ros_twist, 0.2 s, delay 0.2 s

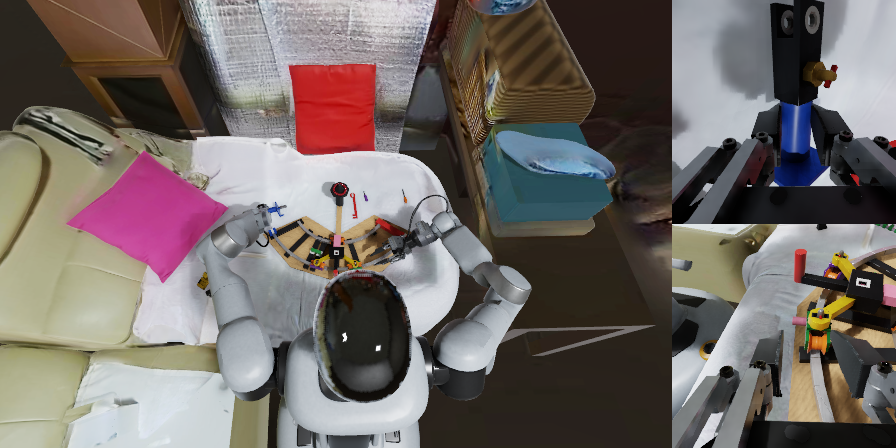R 429 -118 147, -24 84 -48, 96 27 -1, 39. L 722 327 36, 63 -1 -78, 75 24 61, 24. Camera -80 34 1396, 47 -1 -88, -2 -100 -1

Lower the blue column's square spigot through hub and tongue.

right_twist: {linear: {x: 0.000, y: 0.000, z: 0.000}, angular: {x: 0.00, y: 0.00, z: 0.00}}
right_gripper: {position: 0.040}
left_twist: {linear: {x: -0.003, y: -0.002, z: 0.106}, angular: {x: 0.00, y: 0.00, z: 0.00}}
left_gripper: {position: 0.000}
